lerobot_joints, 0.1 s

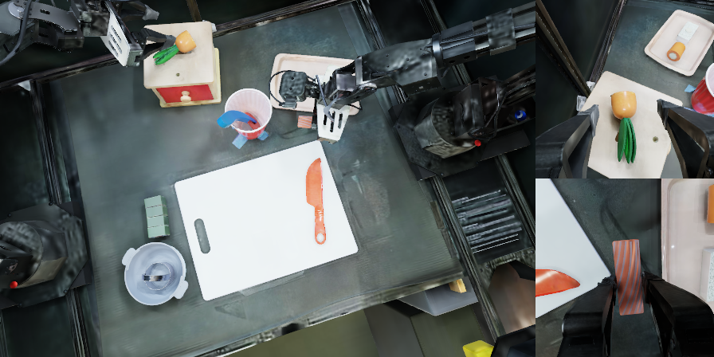R joints -19 -9 47 -3 38 11, 100 -191 67, 11 20 -97, 89 -45 0, 23. L joints 50 4 18 119 -33 -102, 318 66 204, 22 -79 -57, -96 -27 0, 57. Camera -120 -8 723, 19 -6 -98, -29 -96 0
{"right_j1.pos": -19.3, "right_j2.pos": -8.9, "right_j3.pos": 46.9, "right_j4.pos": -3.0, "right_j5.pos": 38.3, "right_j6.pos": 10.7, "right_grip.pos": 34, "left_j1.pos": 49.9, "left_j2.pos": 4.5, "left_j3.pos": 18.0, "left_j4.pos": 118.8, "left_j5.pos": -32.6, "left_j6.pos": -102.5, "left_grip.pos": 85}

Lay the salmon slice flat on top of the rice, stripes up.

{"right_j1.pos": -33.1, "right_j2.pos": -18.6, "right_j3.pos": 55.6, "right_j4.pos": 5.8, "right_j5.pos": 34.8, "right_j6.pos": -12.8, "right_grip.pos": 0, "left_j1.pos": 49.9, "left_j2.pos": 4.5, "left_j3.pos": 18.0, "left_j4.pos": 118.8, "left_j5.pos": -32.6, "left_j6.pos": -102.5, "left_grip.pos": 86}
